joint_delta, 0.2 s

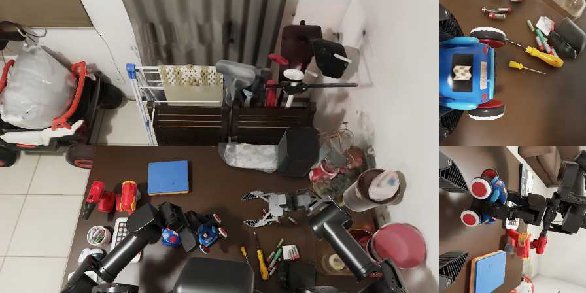R joints -12 -56 32 -105 -28 -4 61, 346 -95 228, -5 92 -39, 99 9 9, 79. L joints -9 41 -34 -118 -32 -15 -76, 280 48 141, -8 -52 -85, -57 72 -39, 76. Camera 72 -22 1327, 45 2 -89, 2 -100 -2

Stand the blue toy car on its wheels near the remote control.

R500500500500500500500501 L496509468458417504469459
